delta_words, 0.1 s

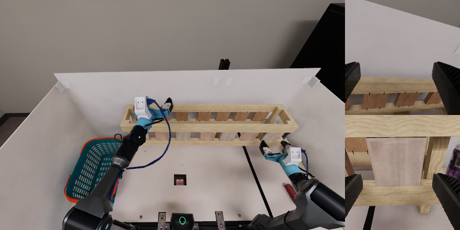R 537 700 424, 2 18 98, 100 -1 -2, 93. L -73 471 517, 29 10 95, 93 -27 -25, 94. Camera 1009, -1 74 67, 100 2 0

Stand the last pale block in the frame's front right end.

R left 1 up 7 near 25 tipaway 1 ccw 1 open 1 L right 0 open 1
